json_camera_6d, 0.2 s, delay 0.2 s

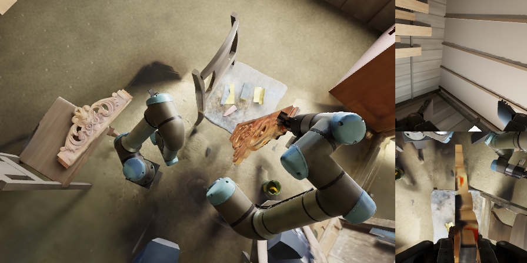R 304 -24 865, -14 -6 99, -83 -54 -15, 23. L -237 -214 1293, -39 -73 -56, 51 34 -79, 88. Camera 1529, 0 -22 -97
{"right": {"position": [0.304, -0.024, 0.865], "rotation": [-0.547, 0.836, -0.026, -0.826, -0.545, -0.147], "gripper": 0.023}, "left": {"position": [-0.237, -0.214, 1.293], "rotation": [-0.767, 0.595, -0.240, 0.508, 0.336, -0.793], "gripper": 0.088}}

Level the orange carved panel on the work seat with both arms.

{"right": {"position": [0.304, -0.023, 0.865], "rotation": [-0.547, 0.836, -0.027, -0.825, -0.545, -0.147], "gripper": 0.000}, "left": {"position": [-0.207, -0.207, 1.299], "rotation": [-0.753, 0.594, -0.284, 0.562, 0.355, -0.747], "gripper": 0.088}}
